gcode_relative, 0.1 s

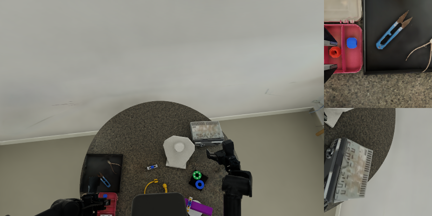R 462 -330 171, 78 22 -58, 27 -96 0, 107. L 207 276 86, 20 -18 -96, -7 -98 17, 29. Camera 48 -6 1388, 48 -3 -88, -4 -100 1

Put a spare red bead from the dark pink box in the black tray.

T2 G91 G1 X0.4 Y-0.4 Z-2.0 A0.0 B0.0 C0.0 S30.2
